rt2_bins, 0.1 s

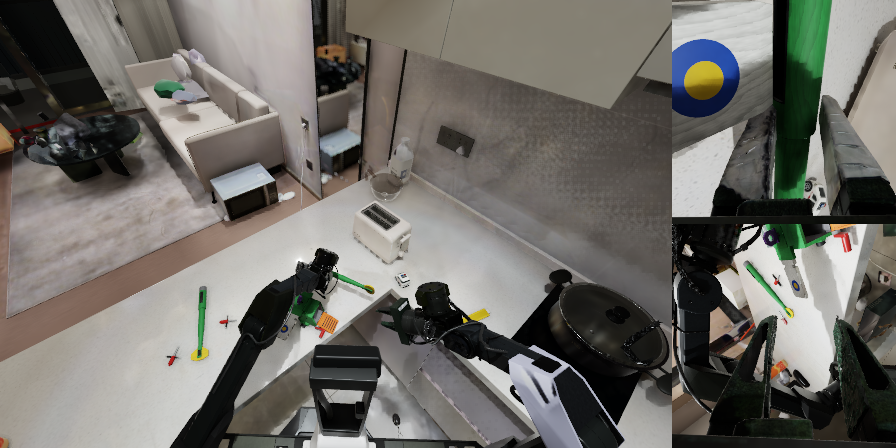R 298 -105 252, 40 67 -62, -58 -34 -74, 32. L 559 61 77, 67 -11 -73, 69 -26 68, 26. Camera -50 2 966, 70 3 -72, 4 -100 0

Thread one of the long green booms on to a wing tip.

0 128 128 128 128 128 128 173 127 128 128 128 128 128 222
